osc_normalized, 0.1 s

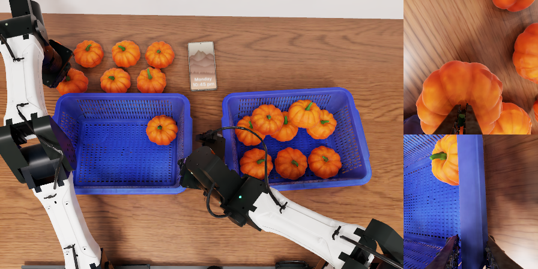R 266 64 96, 50 49 -71, 1 -83 -56, 17. L 501 391 104, 20 4 -98, 87 -48 15, 6. Camera 46 35 896, 35 -1 -94, 1 -100 1

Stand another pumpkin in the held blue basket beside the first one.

[0.000, 0.000, 0.000, 0.000, 0.000, 0.000, 1.00, -0.068, -0.106, 0.095, 0.029, -0.046, -0.109, 1.00]
